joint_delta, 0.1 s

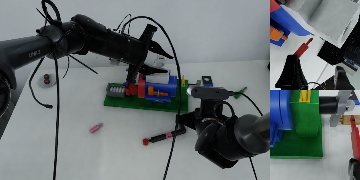R joints 45 112 -42 72 -44 -30, 369 -139 55, 80 -13 -58, -16 -99 0, 3. L joints -20 120 -94 -65 49 -21, 433 -36 182, 21 -80 -57, 50 -41 76, 28. Camera -12 20 547, 69 4 -72, 0 -100 -5

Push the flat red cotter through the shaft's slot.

R501502493505501496497 L500500500500500500501
